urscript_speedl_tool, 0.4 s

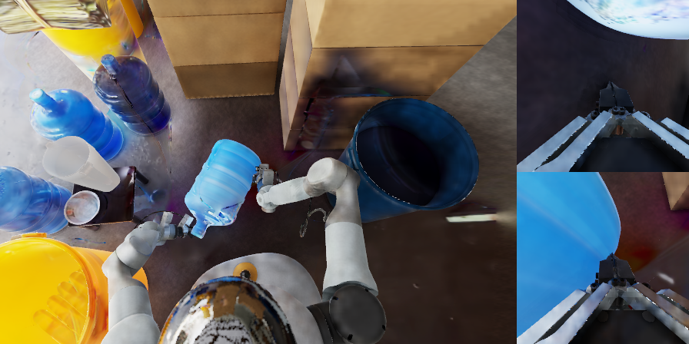R 28 1205 451, -13 73 67, 99 14 4, 0. L -244 1335 163, 71 70 11, 67 -63 -39, 0. Camera 1352, 2 94 34, 100 -2 0

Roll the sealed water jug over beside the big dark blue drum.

speedl(in_tool([0.000, 0.001, -0.001, 0.00, 0.00, 0.00]), a=5) # right
rq_move(255) # right
speedl(in_tool([0.000, -0.001, 0.000, 0.17, -0.01, 0.01]), a=5) # left
rq_move(255) # left
